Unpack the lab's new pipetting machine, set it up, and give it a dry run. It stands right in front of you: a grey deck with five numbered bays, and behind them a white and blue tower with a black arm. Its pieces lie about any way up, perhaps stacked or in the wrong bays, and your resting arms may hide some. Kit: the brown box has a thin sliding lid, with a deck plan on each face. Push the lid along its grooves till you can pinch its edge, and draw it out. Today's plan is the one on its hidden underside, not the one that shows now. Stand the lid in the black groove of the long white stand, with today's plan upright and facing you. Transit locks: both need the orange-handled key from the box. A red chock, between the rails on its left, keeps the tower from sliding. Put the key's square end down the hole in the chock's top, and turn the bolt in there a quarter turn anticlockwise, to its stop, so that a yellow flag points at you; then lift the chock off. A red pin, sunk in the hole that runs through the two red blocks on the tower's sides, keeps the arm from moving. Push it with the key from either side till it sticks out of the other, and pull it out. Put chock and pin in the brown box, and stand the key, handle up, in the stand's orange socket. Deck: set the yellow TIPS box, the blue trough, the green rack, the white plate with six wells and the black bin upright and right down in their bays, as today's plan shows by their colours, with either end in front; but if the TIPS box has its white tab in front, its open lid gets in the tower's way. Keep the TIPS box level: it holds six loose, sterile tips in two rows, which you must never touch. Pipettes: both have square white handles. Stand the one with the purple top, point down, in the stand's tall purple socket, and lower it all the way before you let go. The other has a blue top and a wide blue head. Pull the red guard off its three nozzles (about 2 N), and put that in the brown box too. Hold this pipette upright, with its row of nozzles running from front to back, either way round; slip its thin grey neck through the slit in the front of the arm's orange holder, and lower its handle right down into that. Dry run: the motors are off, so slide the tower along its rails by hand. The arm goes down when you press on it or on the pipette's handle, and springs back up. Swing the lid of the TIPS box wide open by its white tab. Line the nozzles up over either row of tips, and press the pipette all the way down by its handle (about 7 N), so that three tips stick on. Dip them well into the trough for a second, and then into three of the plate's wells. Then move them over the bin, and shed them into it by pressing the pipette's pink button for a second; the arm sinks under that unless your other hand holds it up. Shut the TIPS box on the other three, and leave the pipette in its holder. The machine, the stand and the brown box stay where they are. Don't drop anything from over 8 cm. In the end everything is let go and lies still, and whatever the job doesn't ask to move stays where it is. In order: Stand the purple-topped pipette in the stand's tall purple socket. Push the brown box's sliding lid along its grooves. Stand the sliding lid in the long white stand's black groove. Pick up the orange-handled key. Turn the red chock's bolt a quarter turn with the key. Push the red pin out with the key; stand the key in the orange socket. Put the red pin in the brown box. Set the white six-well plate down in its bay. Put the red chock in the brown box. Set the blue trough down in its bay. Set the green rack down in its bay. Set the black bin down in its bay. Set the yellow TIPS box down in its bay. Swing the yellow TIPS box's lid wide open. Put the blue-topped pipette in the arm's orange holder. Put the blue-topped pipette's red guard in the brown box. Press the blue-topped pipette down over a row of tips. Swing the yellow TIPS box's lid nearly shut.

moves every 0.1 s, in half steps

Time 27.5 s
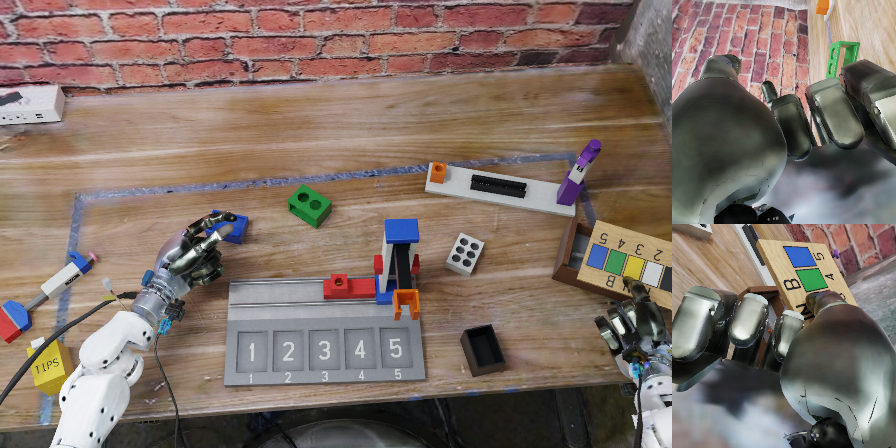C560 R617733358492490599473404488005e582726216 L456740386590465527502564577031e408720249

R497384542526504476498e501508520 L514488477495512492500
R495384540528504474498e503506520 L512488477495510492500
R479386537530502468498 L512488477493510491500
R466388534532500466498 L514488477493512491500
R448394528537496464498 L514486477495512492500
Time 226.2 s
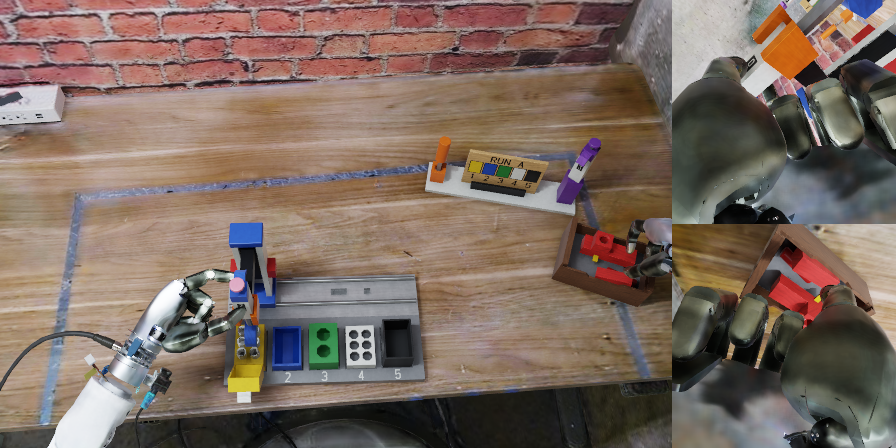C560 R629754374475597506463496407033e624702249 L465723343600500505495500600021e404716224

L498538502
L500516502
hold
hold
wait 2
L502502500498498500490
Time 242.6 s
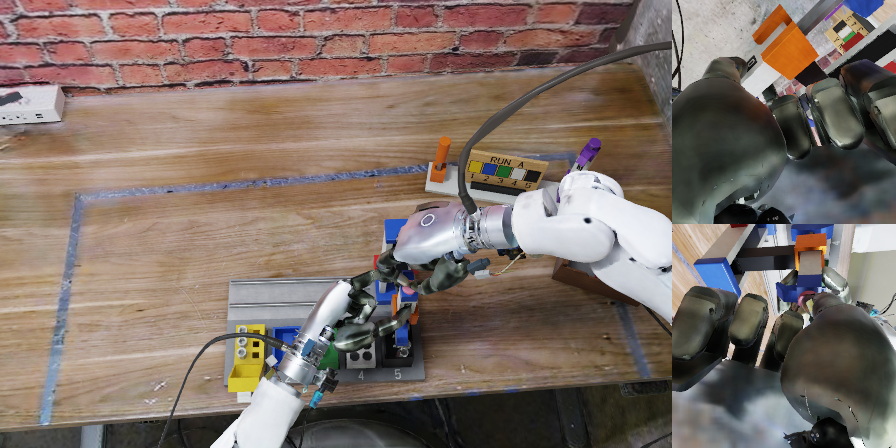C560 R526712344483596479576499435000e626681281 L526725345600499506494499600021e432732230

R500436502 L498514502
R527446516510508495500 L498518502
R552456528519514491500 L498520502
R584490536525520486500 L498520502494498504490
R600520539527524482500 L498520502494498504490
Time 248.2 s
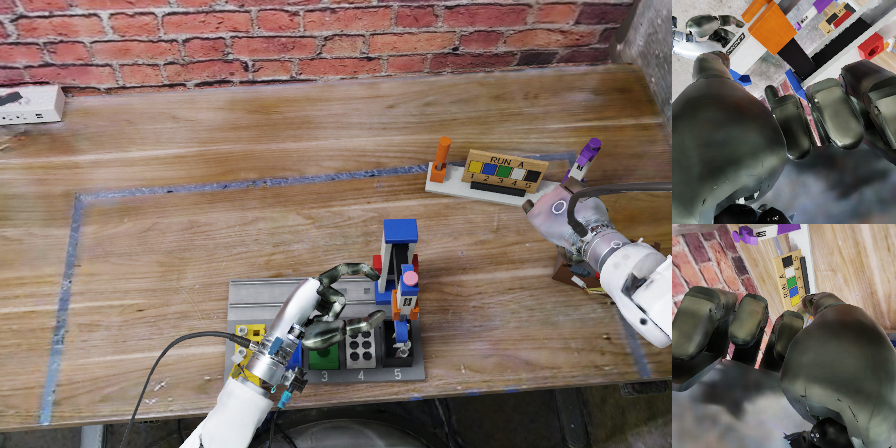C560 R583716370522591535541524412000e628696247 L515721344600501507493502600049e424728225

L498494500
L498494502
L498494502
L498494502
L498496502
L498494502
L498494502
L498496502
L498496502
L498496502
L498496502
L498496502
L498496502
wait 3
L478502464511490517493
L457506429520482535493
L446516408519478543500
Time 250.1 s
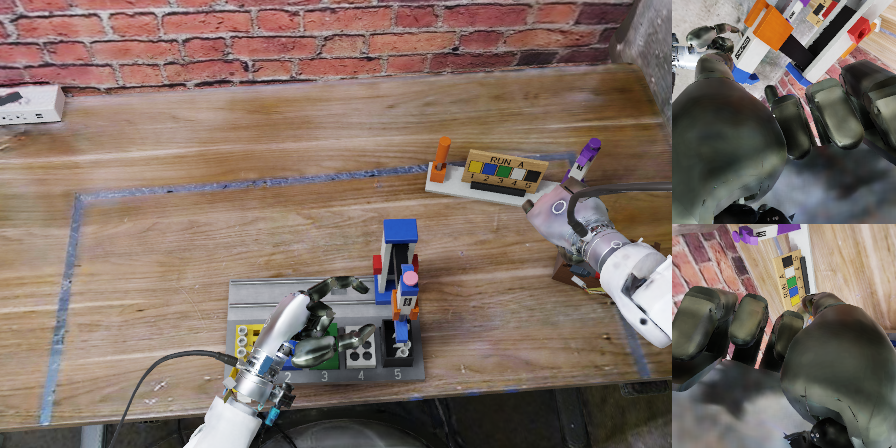C560 R583716370522591535541524412000e628696247 L511721338598512515486491599045e420725218

L444520408517478543500
L444522416517478543500
L445528422517478543500
L445532432517478543500
L444536438517478543500
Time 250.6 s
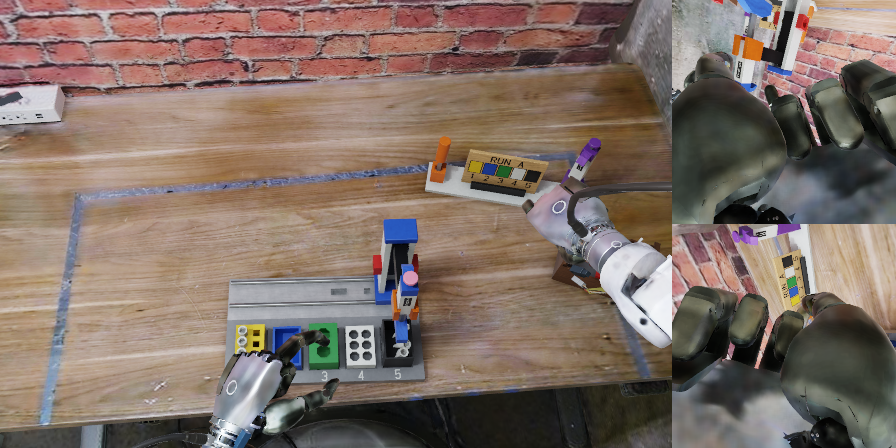C560 R583716370522591535541524412000e628696247 L495726319578546542476461589045e412707192

L441540448517478543500
L441542454517478541500
L440546464517476541500
L442550468517476541500
L440556476517476543500
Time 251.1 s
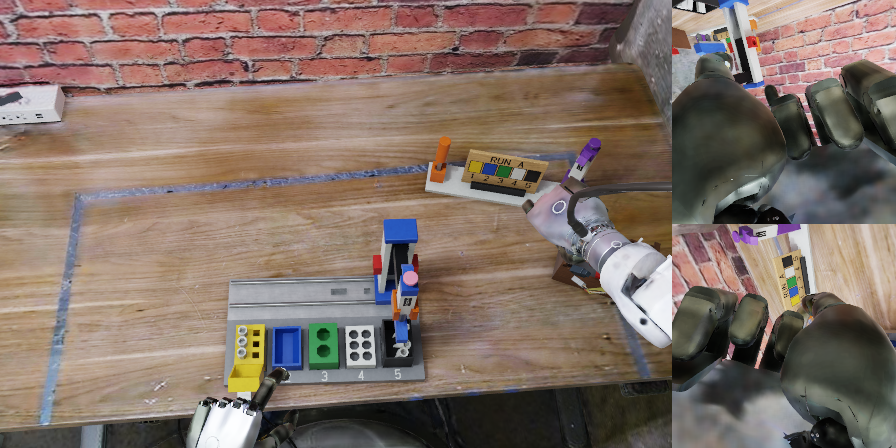C560 R583716370522591535541524412000e628696247 L481736311545561565480435574045e415697180

L441560482517476543500
L440564494519476541500
L440568502519476541500
L439568512519476541500
L439568518519476541500
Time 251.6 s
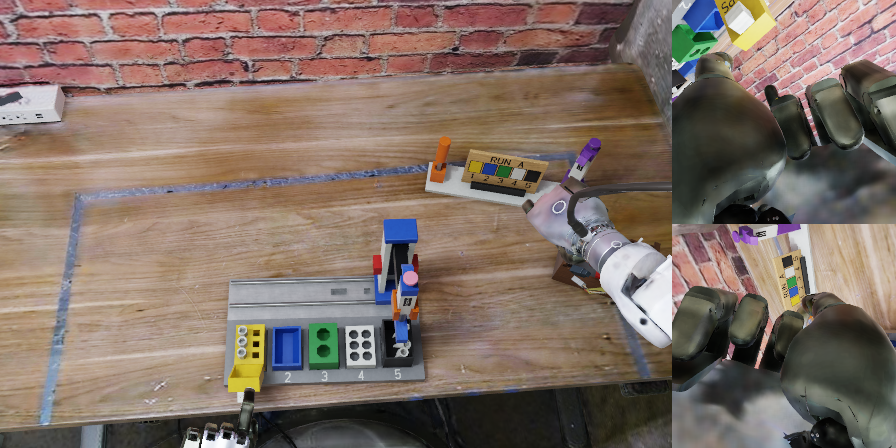C560 R583716370522591535541524412000e628696247 L465751310506557582496418557045e424701177

L465544512512486523500
L490518505504494506500
hold
hold
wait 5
L501510514
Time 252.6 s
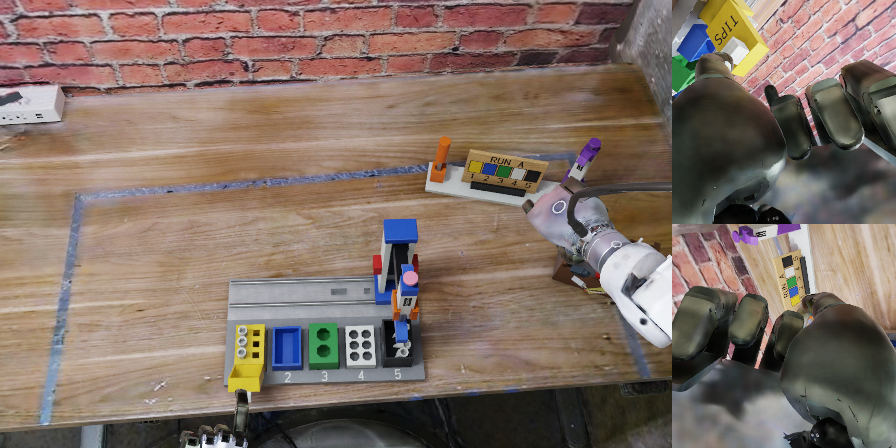C560 R583716370522591535541524412000e628696247 L462754311499554584499416554045e428705179

L502520530
L503524538
L503524540
L502514524
L501504510
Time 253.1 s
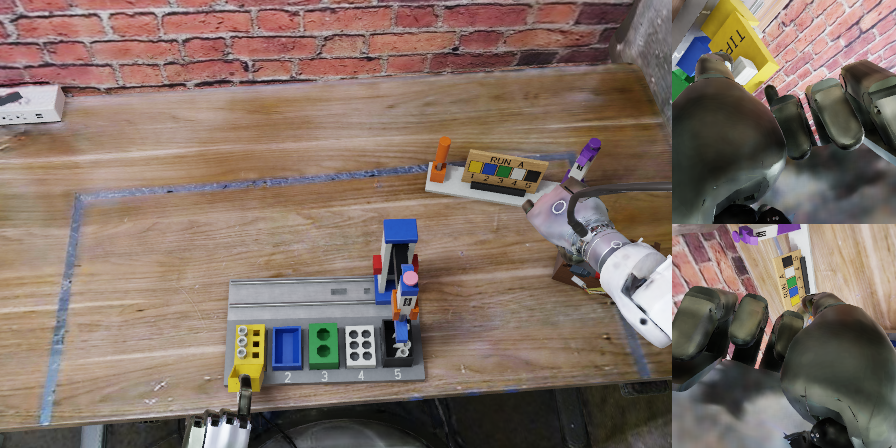C560 R583716370522591535541524412000e628696247 L463759319498554584499416554045e429711185

L501492508
L501482514
L501470516
L501466516
L499468516
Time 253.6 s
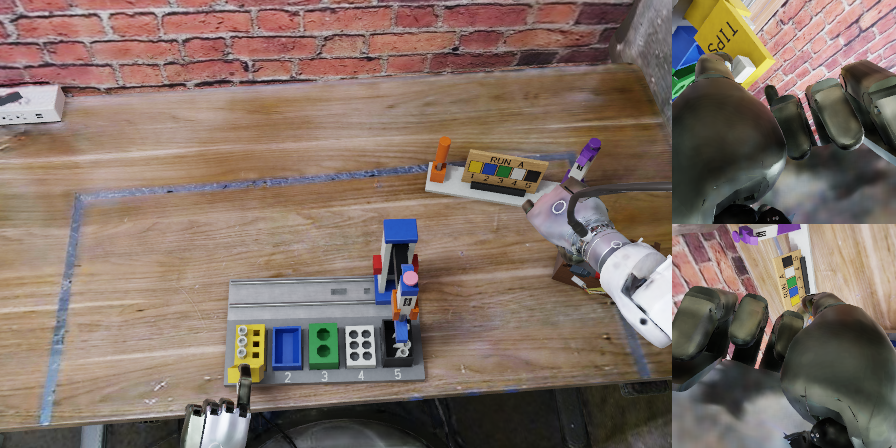C560 R583716370522591535541524412000e628696247 L463755322498554584499416554045e428711185

L499470516
L499472518
L499474518
L500474522
L500474526
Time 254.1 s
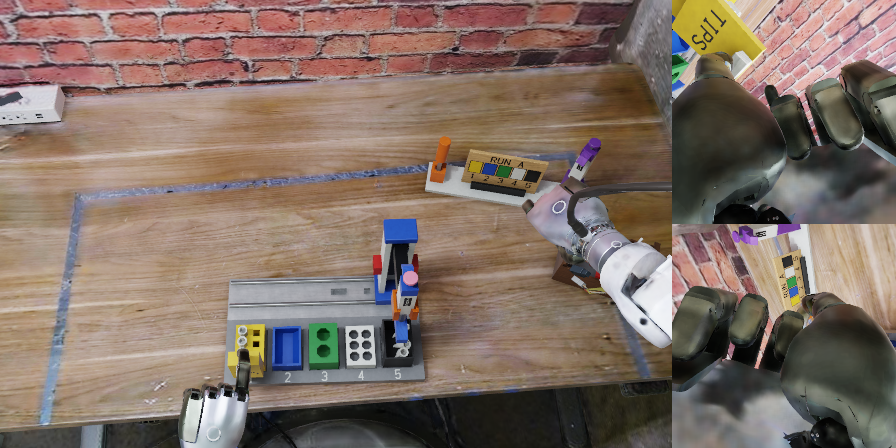C560 R583716370522591535541524412000e628696247 L463750326498555584499416555045e426712187

L500474528
L498476528
L498480530
L498482532
L500484532
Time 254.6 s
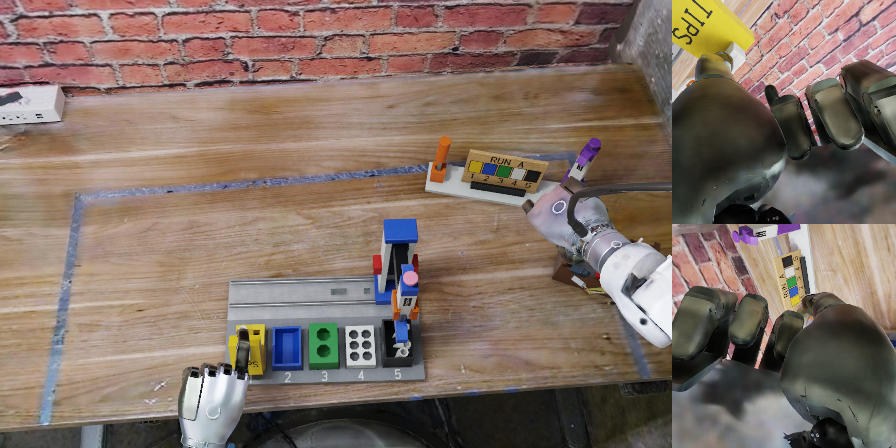C560 R583716370522591535541524412000e628696247 L463746333498555584499416555045e425714190

L500484532
L500488532
L502490532
L501480520
L501468508
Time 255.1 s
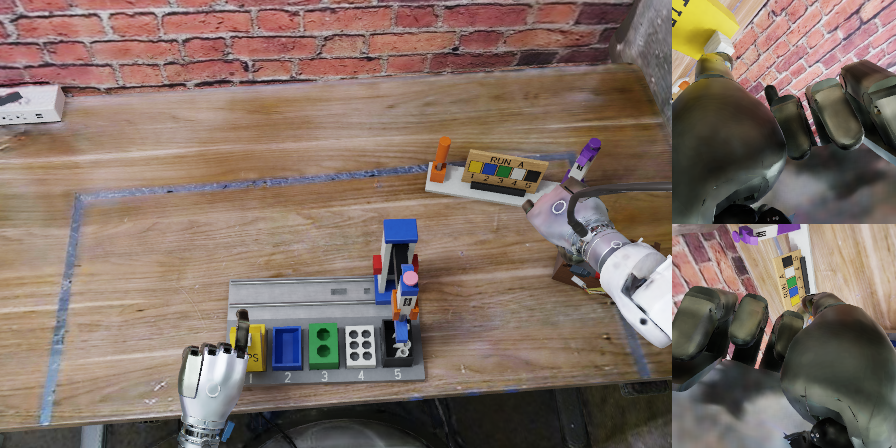C560 R583716370522591535541524412000e628696247 L462744339498555584499416555045e424717194

L502458500
L500460498
L500476498
L500488498
hold
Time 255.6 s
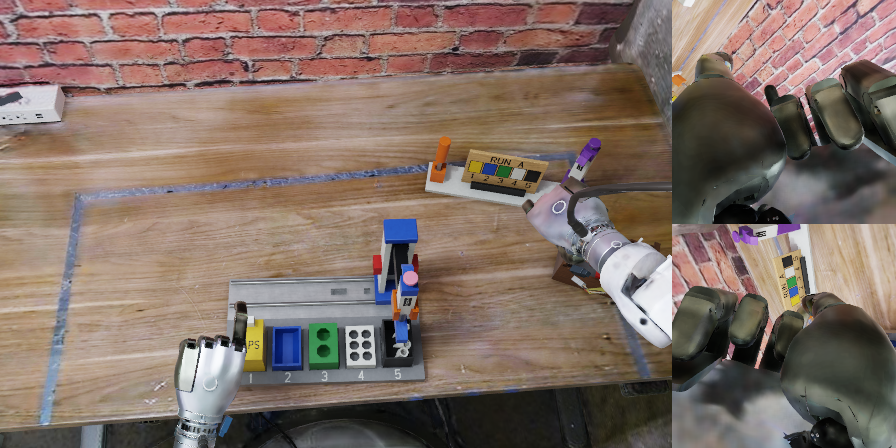C560 R583716370522591535541524412000e628696247 L462737340498554584499416554045e421714194

hold
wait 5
R500500500500500500540 L465484514483502509516
R500500500500500500540 L428468527467504518516
R500500500500500500540 L409440534468504524509
R500500500500500500524 L411438534468504526500
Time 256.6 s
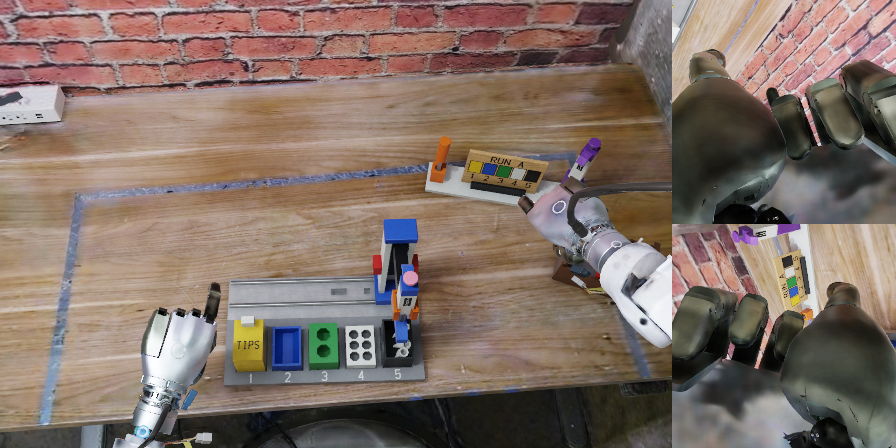C560 R583716370522591535541524412050e628696247 L449733344494572569508432573058e407706198

R500500500500500500514 L411442534466506526500
L409438538468506528500
L405438540468504528500
L405434544468504528500
L399434547470502528500
